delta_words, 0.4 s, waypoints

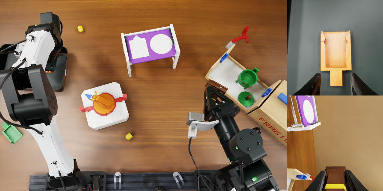R 186 654 217, -29 13 95, 6 -99 15, 24. L -383 846 390, -52 86 -2, 1 3 100, 36. Camera 903, 0 95 30, 100 0 0

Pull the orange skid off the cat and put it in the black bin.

R right 0 tipaway 0 close 17 L right 11 up 34 away 5 tipaway 1 open 1
